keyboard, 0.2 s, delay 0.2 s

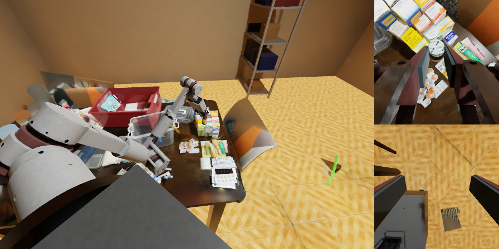R 555 641 -13, 15 96 23, 77 3 -63, 78. L 87 580 720, 32 88 35, 74 0 -67, 20. Base. Head 40 41. Camera 806, -1 67 75, 100 2 0

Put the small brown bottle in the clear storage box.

L> a56 r4 w6 q11 x5
